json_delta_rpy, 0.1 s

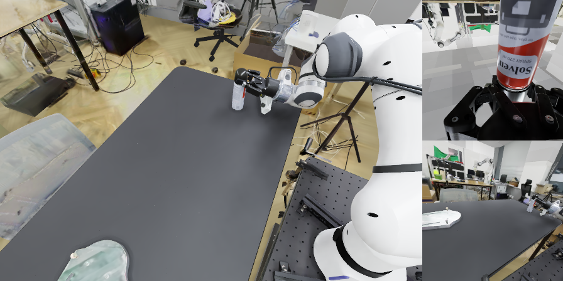R 528 -430 161, 88 39 28, -41 91 1, 52. Camera 247 281 722, 30 -53 -79, -87 -50 0

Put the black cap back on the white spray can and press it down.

{"arm": {"position": {"x": -0.3, "y": 0.2, "z": -1.5}, "grip": 0.14}}
